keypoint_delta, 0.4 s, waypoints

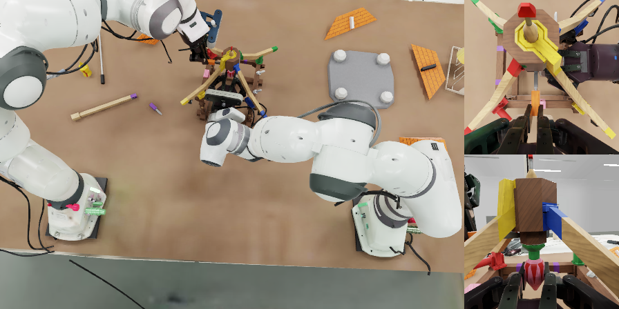R 14 1035 702, 18 -2 98, 98 0 -18, 26. L -75 972 707, 25 97 -5, -18 0 -98, 11. Camera 1205, 2 94 35, 100 -2 0

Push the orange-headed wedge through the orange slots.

R500500499524501495473501505 L512500497503500510499500488
